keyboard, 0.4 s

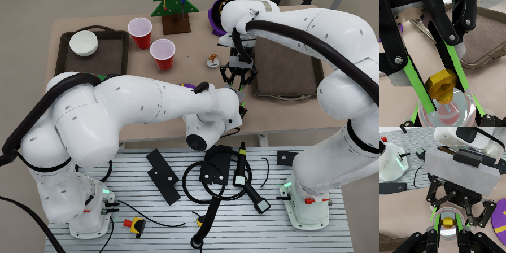R 157 1002 550, -7 77 -64, -99 0 10, 29. L 159 1079 551, 43 58 69, 85 0 -53, 77. Camera 1105, -1 93 38, 100 1 0

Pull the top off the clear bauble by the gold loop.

R> r12 x29 L> x40
